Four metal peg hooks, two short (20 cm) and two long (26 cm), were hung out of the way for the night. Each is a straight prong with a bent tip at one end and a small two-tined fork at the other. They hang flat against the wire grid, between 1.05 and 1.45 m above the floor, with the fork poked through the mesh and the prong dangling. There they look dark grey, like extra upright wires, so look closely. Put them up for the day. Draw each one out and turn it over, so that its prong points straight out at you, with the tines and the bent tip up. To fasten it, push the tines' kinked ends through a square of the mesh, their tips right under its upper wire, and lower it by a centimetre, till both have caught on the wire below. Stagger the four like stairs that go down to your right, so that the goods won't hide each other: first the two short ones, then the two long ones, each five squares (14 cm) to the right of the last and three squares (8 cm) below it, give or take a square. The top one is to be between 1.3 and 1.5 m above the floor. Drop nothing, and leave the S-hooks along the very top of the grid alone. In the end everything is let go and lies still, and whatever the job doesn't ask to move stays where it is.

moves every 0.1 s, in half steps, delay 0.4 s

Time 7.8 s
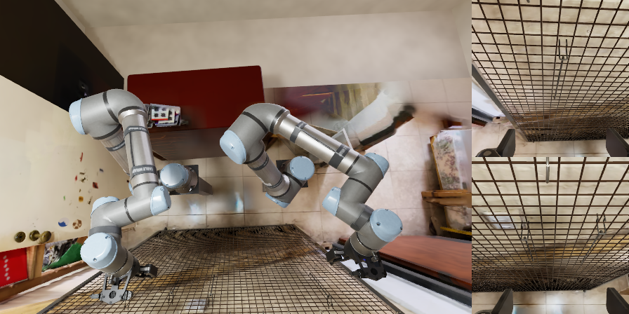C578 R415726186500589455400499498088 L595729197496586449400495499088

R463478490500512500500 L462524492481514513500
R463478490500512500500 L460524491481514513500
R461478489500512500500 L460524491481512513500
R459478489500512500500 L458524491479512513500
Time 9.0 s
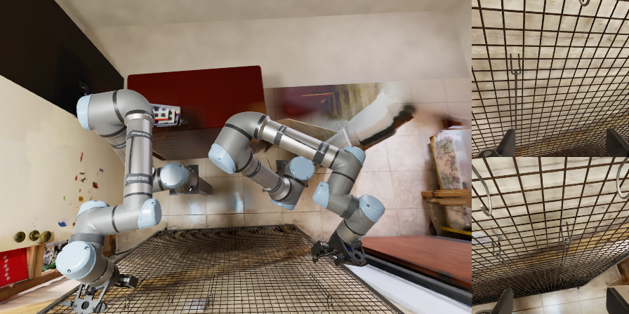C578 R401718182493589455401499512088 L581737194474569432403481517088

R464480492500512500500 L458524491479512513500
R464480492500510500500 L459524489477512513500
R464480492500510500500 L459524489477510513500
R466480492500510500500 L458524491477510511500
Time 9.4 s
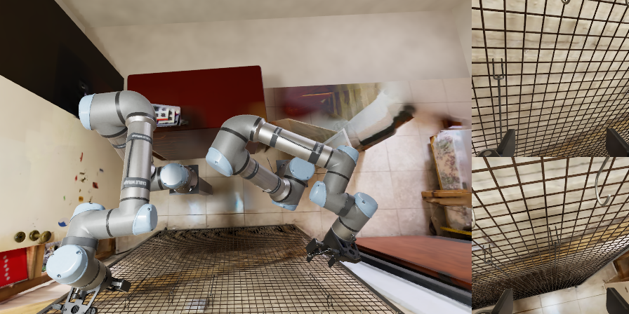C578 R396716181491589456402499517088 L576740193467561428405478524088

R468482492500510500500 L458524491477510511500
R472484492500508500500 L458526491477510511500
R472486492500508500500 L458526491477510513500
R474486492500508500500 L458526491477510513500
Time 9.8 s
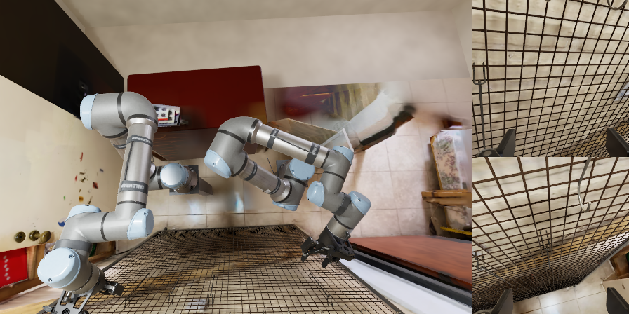C578 R392713180489589456402499522088 L571743192461553424408476531088

R476486494500508500500 L460524491479510513500
R478488495500506500500 L458524491479508513500
R482490495 L458524493477508513500
R484492495500504500500 L456526493477508513500
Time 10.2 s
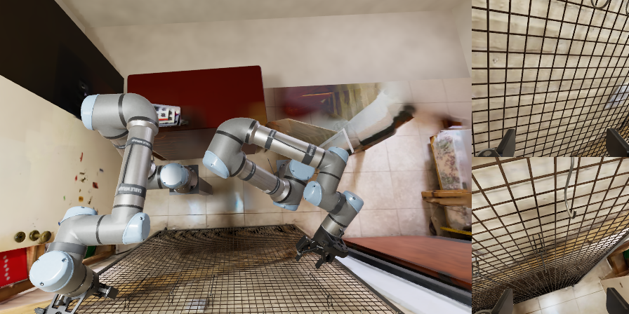C578 R389711179487589457403499525088 L566746191455543422411475537088

R486492497 L456526493477508513500
R488492497500504500500 L456526493477508511500
R488492497 L456526493477508511500
R488492497 L456526495477508511500
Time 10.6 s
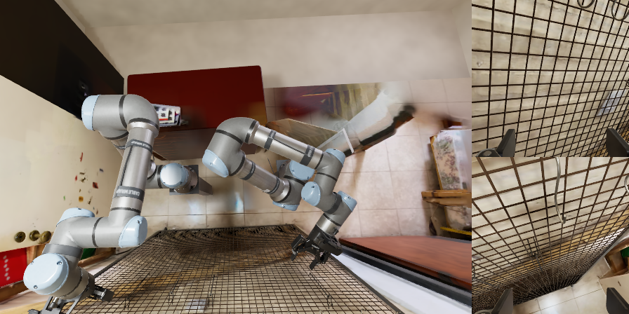C578 R386710179486589457404499528088 L562748190450534420413474543088

R486492497500504500500 L456526495477506513500
R486492497 L456526495477506513500
R486492497500504500500 L456526495477506513500
R490494497 L466520496483504509500
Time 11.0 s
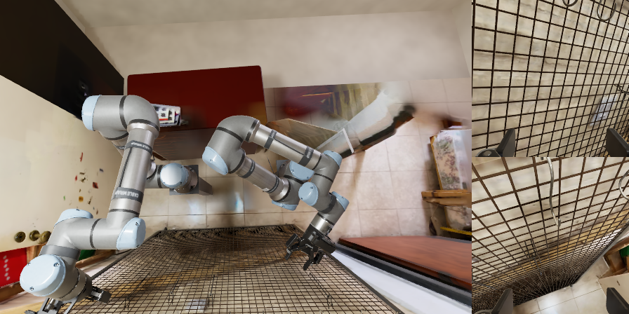C578 R385709178486589457404499529088 L556751189446524419416475548088

R490494497 L466520496485504509500
R490494497500504500500 L466520498485502509500
R490494497 L462522498483502509500
R488494497 L460524497481502509500
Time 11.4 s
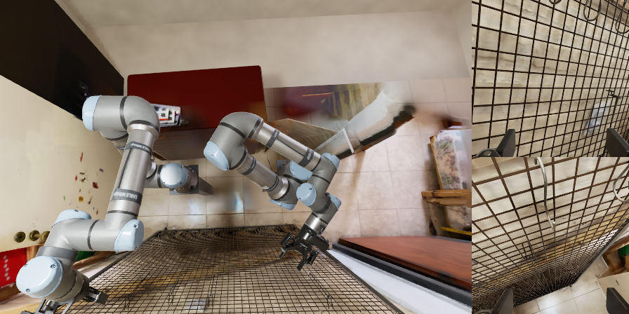C578 R383708178485589457405499530088 L551754188443513419419476553088

R488494497500504500500 L460524497481502509500
R488494495 L458524497482502507500
R488494495 L458524495484500507500
R488492495500504500500 L456526495486498507500
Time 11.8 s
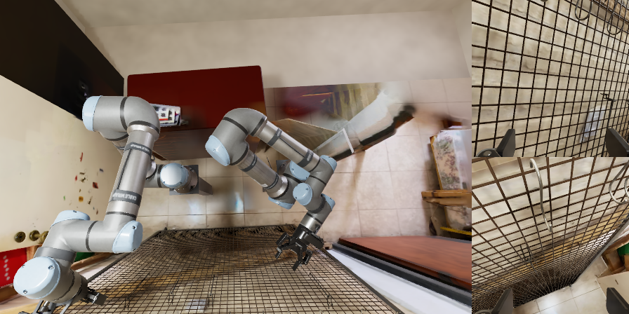C578 R382708178485589457405499531088 L547756188442506419420477555088

R488492497 L456524495486496505500
R488492497500504500500 L456524495486496505500
R490494497 L466520496490496503500
R492496497 L466520498490496503500
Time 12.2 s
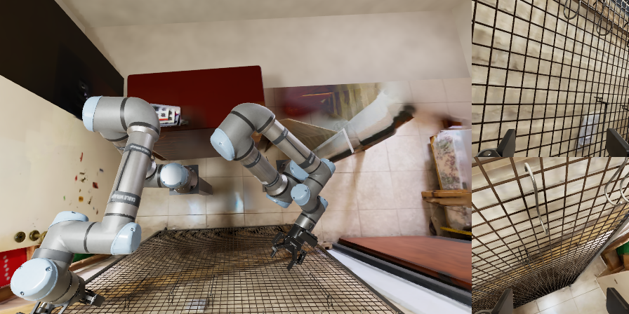C578 R381707177484589458405499533088 L542759187441497420422479559088

R494498500 L464522498492496503500
R496498500 L462522498490496503500
L462522498492496501500
L460524499492494501500
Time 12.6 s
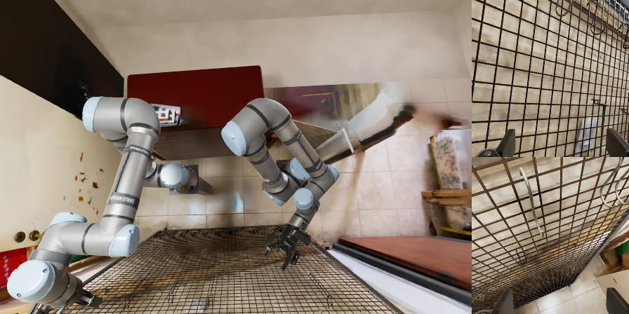C578 R380706177483589458406499534088 L538762187442491419421480559088

L460524499492494501500
L458526499492492501500
L458524499492494499500
L458526499492492499500
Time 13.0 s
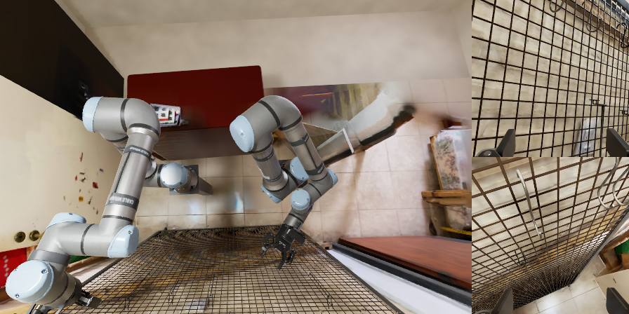C578 R379706177483589458406499534088 L533764186444487419421482558088

L458526499494492500500
L456526499494492498500
L458526499494492498500
L456526499494490498500
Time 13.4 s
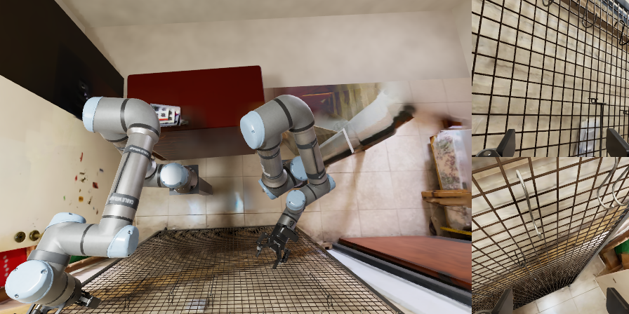C578 R379706177483589458406499535088 L529766186446484417419484556088

L456526499494490498500
L456524499494490498500
L458522497496490498500
L460520497494490498500
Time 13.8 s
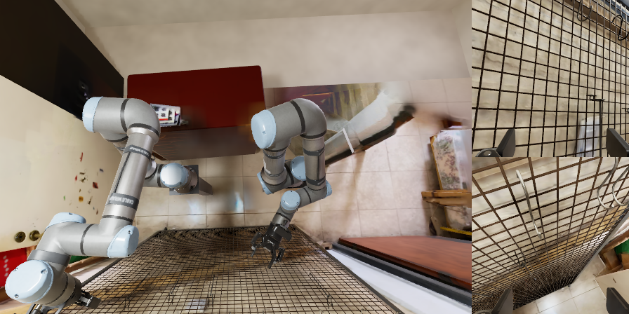C578 R379706177483589458406499535088 L524769186449482416417486554088

L458520497496490496500
L458522497494490496500
L456522497494490496500
L456522497494488496500
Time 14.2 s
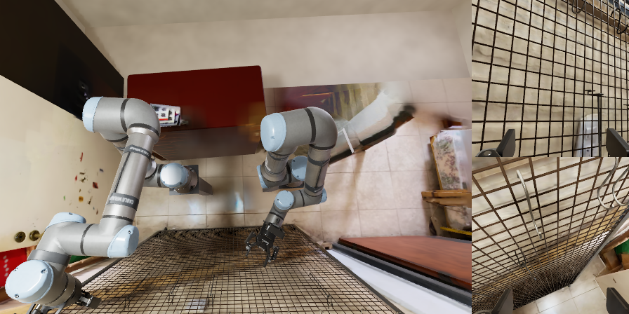C578 R379706177483589458406499534088 L518772186452480415415487551088

L456522497494488496500
L458522497496488496500
L458522497496488498500
L458522497496488498500
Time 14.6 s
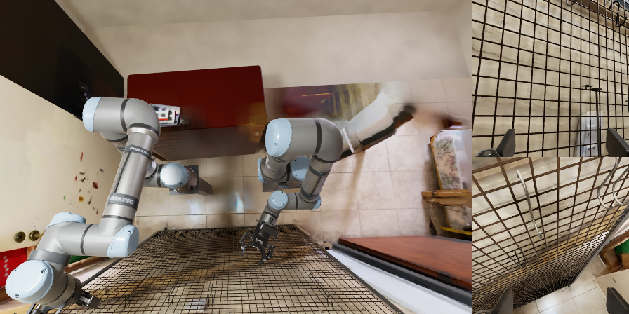C578 R379706177483589458406499534088 L514775185455479413413490547088

L458522497496488498500
L458522497494486496500
L456522497494486496500
L456522495494486496500
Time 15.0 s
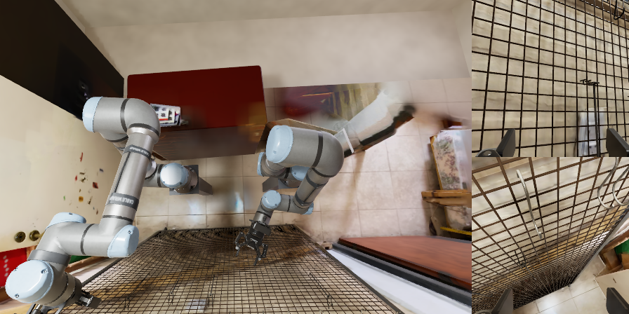C578 R379706177483589458406499534088 L509778185459478411410492543088

L456522495494486498500
L458520497494486498500
L458520497494486498500
L458520497494486498500
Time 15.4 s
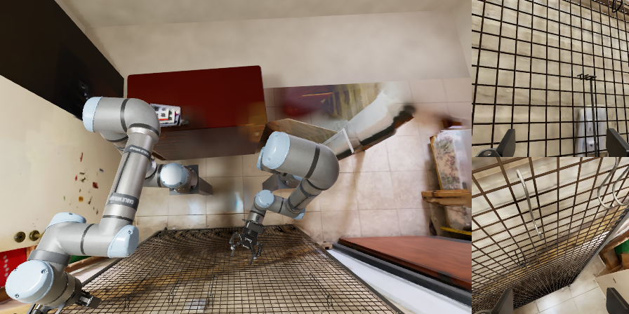C578 R379706177483589458406499534088 L504780185464477409408494538088

L456522497496484498500
L460520497496486498500
L458520495496486498500
L458520495494484498500
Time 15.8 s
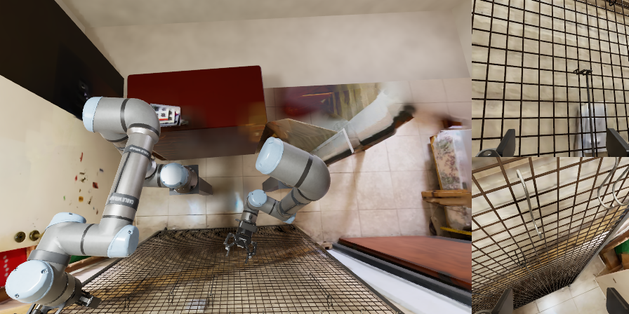C578 R379706177483589458406499534088 L499783184469475408406496533088

L456520495494484498500
L458520495494484500500
L456520495494484500500
L456520493494482500500
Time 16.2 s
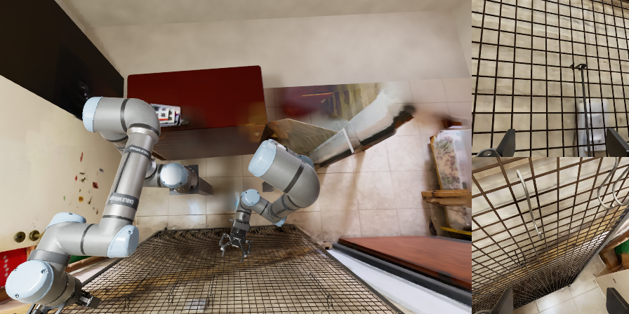C578 R379706177483589458406499534088 L494785184475474407404497527088

L454518493496482500500
L454518491496482500500
L454518491496482500500
L458518491496482500500
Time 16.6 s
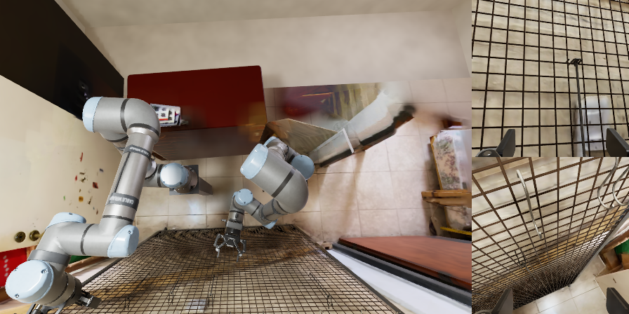C578 R379706177483589458406499534088 L489788183481472406402498520088

L461512487496484500500
L461508481496484500500
L462502475496484500500
L462500471496484500500
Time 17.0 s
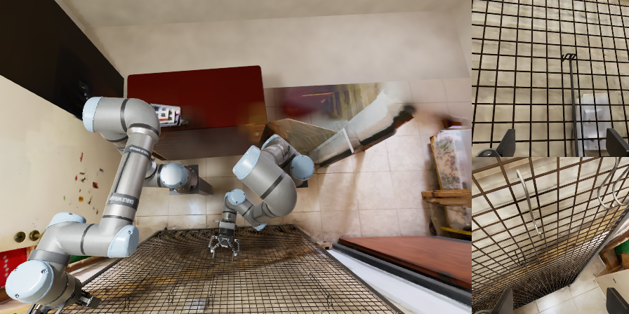C578 R379706177483589458406499534088 L484790182488470405401499513088

L464498470496484500500
L466498472496484500500
L471498476498488500500
L479494477498492500500
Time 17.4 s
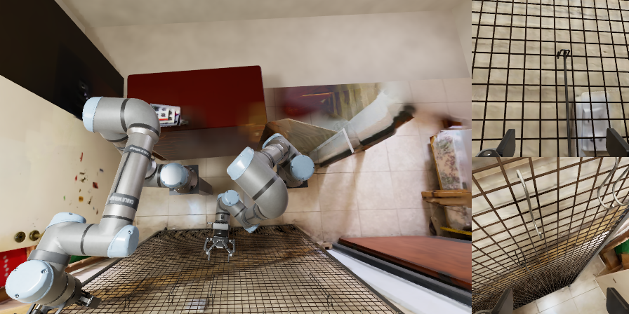C578 R379706177483589458406499534088 L479791180494469405400499506088

L487492477
L493488478
L495488478
L497486478
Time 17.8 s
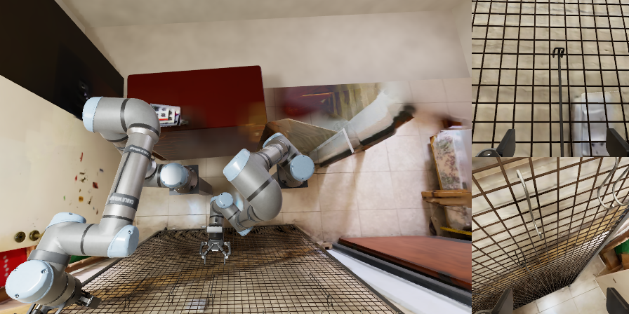C578 R379706177483589458406499534088 L476790177500467406400499500088

L497484480
L499484482
L499488486
L499488486
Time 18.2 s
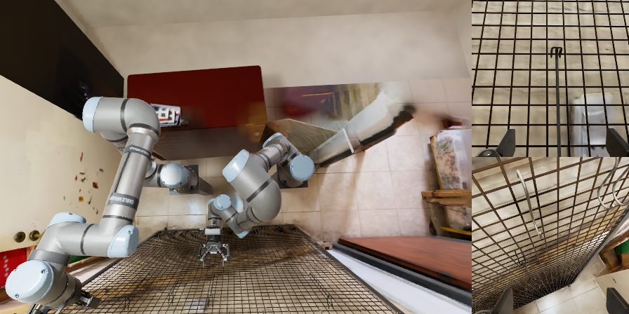C578 R379706177483589458406499534088 L474790174502467406400500498088

L499488488
L499488488
L499488488
L499490488
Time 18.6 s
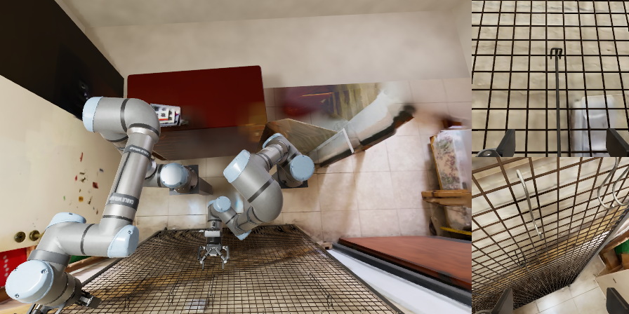C578 R379706177483589458406499534088 L474788172502467406400500498088

L499490490
L499490490
L499492492
L499492492
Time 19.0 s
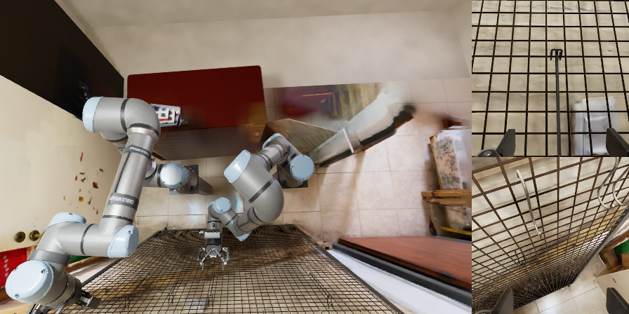C578 R379706177483589458406499534088 L474787171502467406400500498088

L499492492
L499492492
L499490492
L501490492
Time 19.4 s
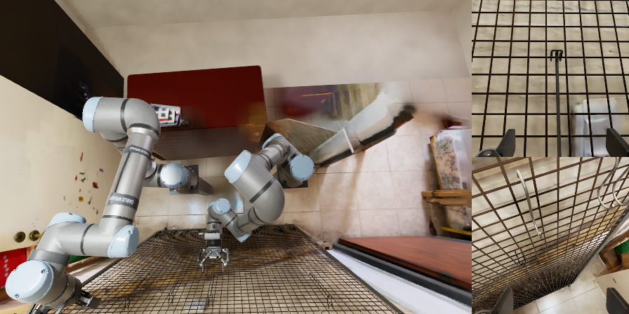C578 R379706177483589458406499534088 L474787170502467406400500498088

L501490492
L501492492
L499492492
L499492492
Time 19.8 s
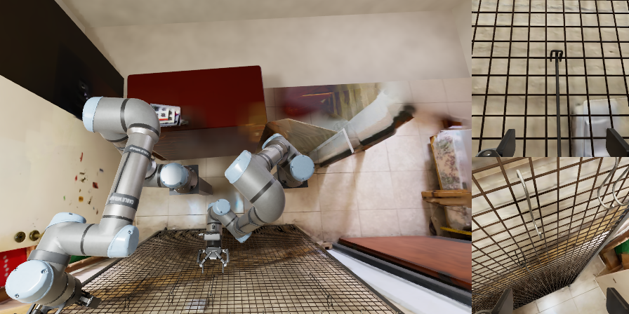C578 R379706177483589458406499534088 L474786169502467406400500498088

L498494494
L498494496
L498496498
L498496498
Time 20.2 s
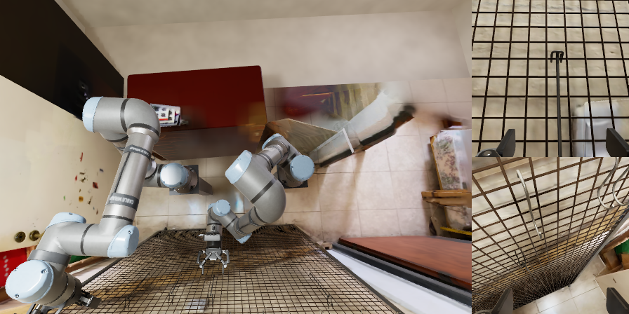C578 R379706177483589458406499534088 L475785168502467406400500498088

L498496498
hold
hold
hold
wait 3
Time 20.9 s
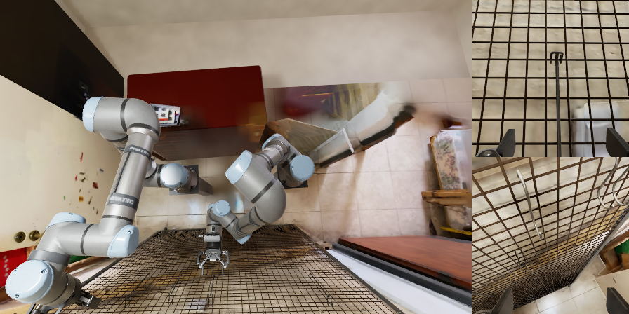C578 R379706177483589458406499534088 L474785168502467406400500498088

L501490488502498500460
L502480474502498500460
L500474466502498500460
L501470460
L500472466500500500460
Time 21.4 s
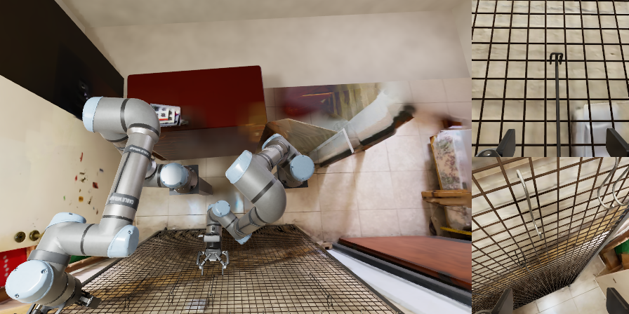C578 R379706177483589458406499534088 L474785168502467406400499498088

L500476472500500500460
L501484480500500500470
L501490488500500500470
L501496492500500500484
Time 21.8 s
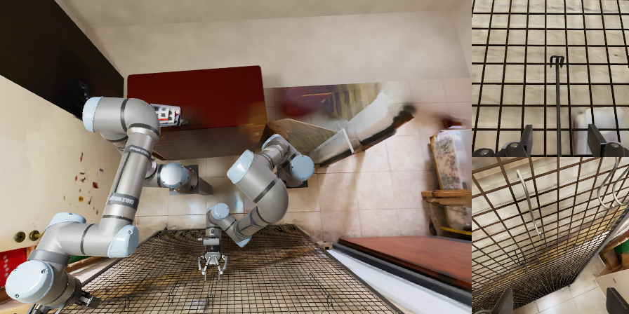C578 R379706177483589458406499534088 L474782164502468405400499498053

L500498496
L500500498500500500483
L500500498500500500483
L500500498500500500482
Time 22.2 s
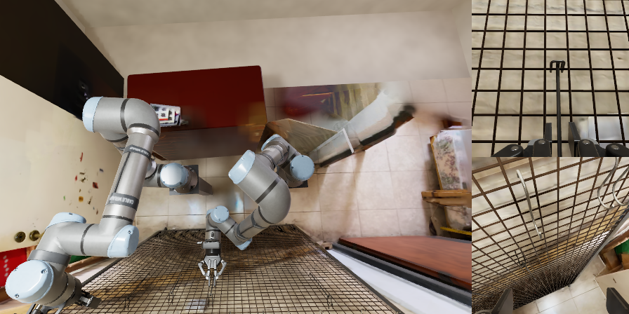C578 R379706177483589458406499534088 L474780161502467405400499498019

hold
hold
hold
hold
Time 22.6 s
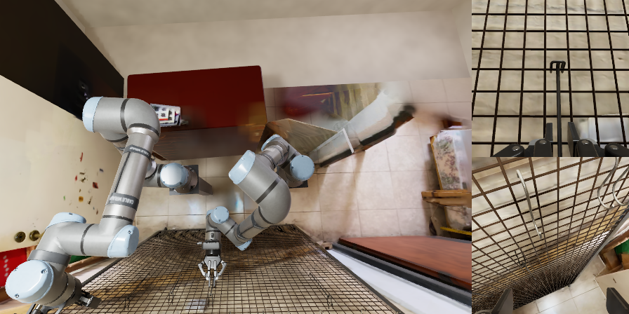C578 R379706177483589458406499534088 L474779161502467405400499498011

L499496512
L501490522
L500490524
L500490534
L502490538
L500492536
L501492540
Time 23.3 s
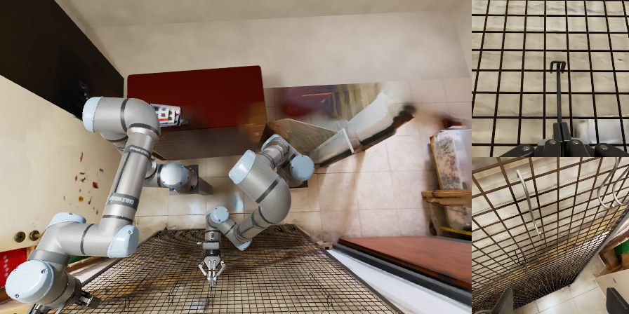C578 R379706177483589458406499534088 L474779161502467406400499498004

L501490542500502500497
L501490542
L507490545499508510497
L511490545499512518497
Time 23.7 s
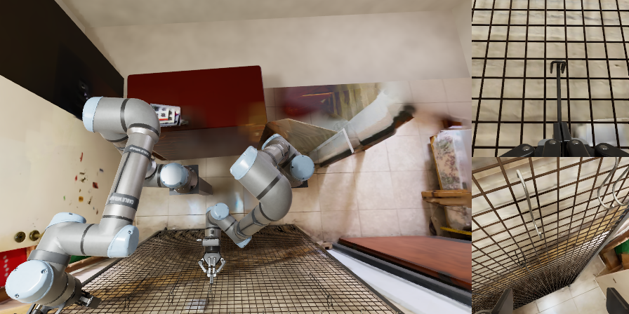C578 R379706177483589458406499534088 L474777165502467406400499498004

L515490543496516526497
L519488541496522536497
L525488540495528544497
L530488536495532550497
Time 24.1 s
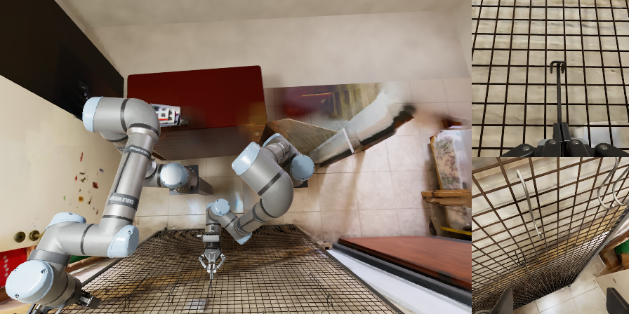C578 R379706177483589458406499534088 L474776170502467406400498499004

L534488532495534554497
L534490530496536556497
L534490528496536556497
L536490526496536558497
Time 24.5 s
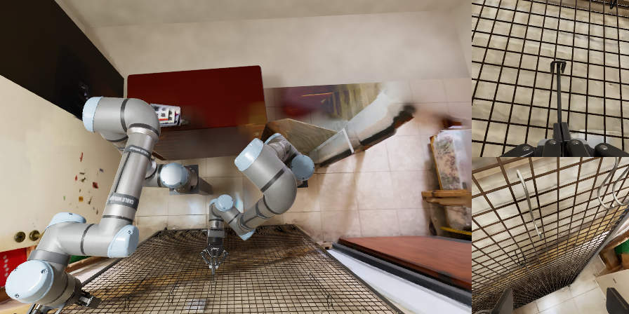C578 R379706177483589458406499534088 L476774175498465406402484508004

L536490524498534558497
L537490522498534560497
L537490520498534560497
L539490521498532560497
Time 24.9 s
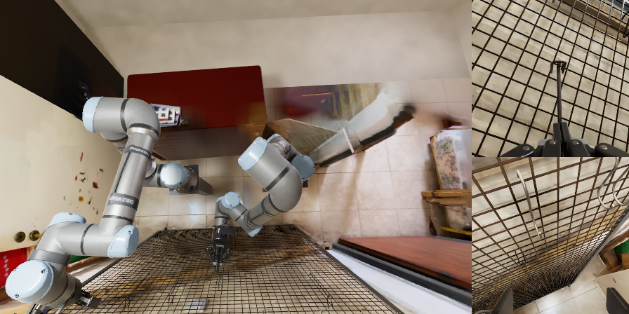C578 R379706177483589458406499534088 L480773178493462408410463522004

L539492521500532560497
L539492521500532560497
L539492521500532560497
L539490521500532560497
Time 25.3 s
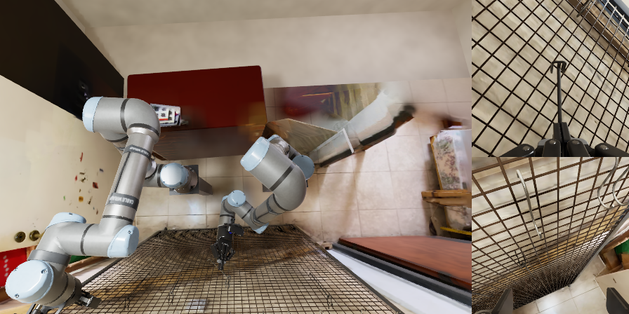C578 R379706177483589458406499534088 L484772180490459409426442534004

L539490519500532560497
L539490519500532560497
L539490519500532560497
L541492519502532560497
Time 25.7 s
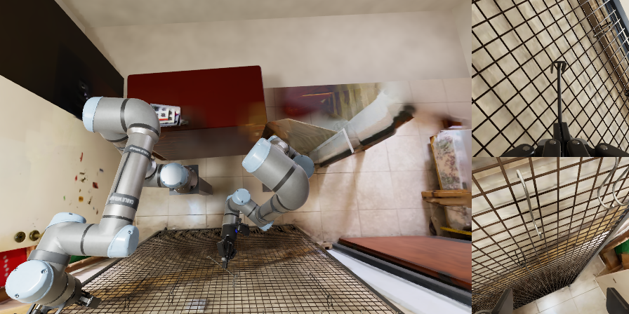C578 R379706177483589458406499534088 L489770182488456411448426543004

L541492519502532560497
L541492519502532560497
L541490519502532562497
L539490519502532562497
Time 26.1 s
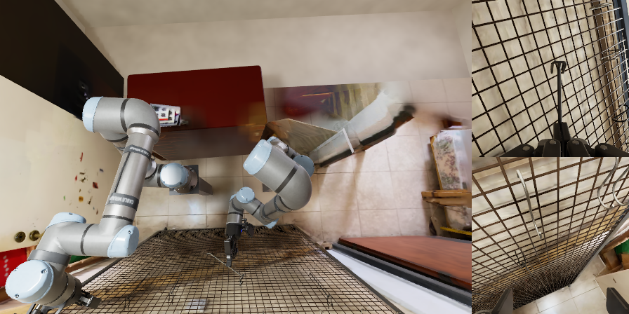C578 R379706177483589458406499534088 L493769184488453413474417548004

L539490519500532562497
L539490517500532560497
L539490517500530560497
L541490517500532560497
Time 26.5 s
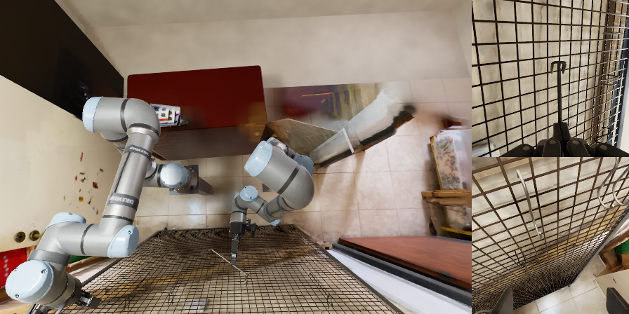C578 R379706177483589458406499534088 L498768186489451414502413549004

L541490517502532560497
L541490517500532560497
L539488517500532560497
L539488515500532560497
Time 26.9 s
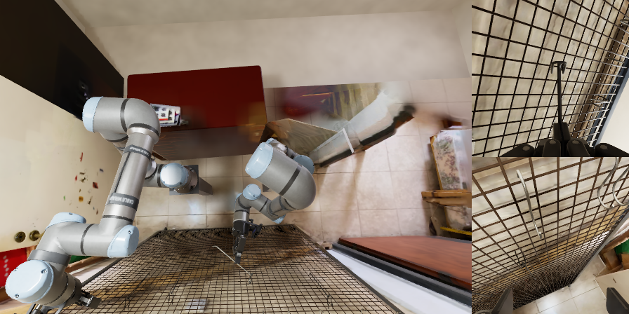C578 R379706177483589458406499534088 L502766188491448415531417547004

L539486515500532560497
L539486515500532560497
L539486515500532560497
L539484513500532560497
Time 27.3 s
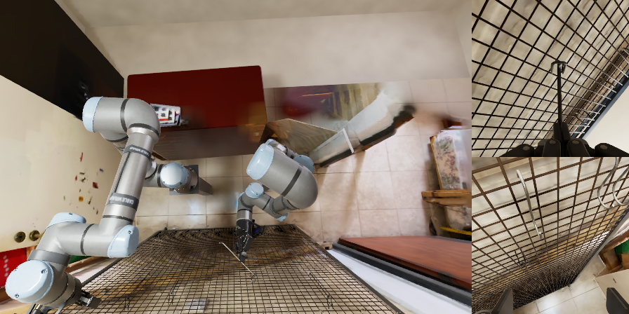C578 R379706177483589458406499534088 L507765190493446416556428541004

L539482511500532560497
L540480509498532560497
L540478507498532560497
L538472504498532560497
